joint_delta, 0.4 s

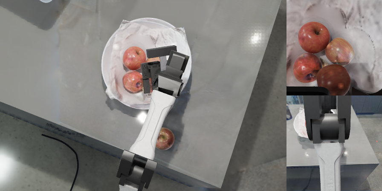R joints 0 131 126 -61 -21 -26, 502 38 113, 37 35 -86, 53 -84 -12, 74. Camera 169 -31 1301, 23 8 -97, 35 -94 0

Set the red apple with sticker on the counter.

R505516495516509513501
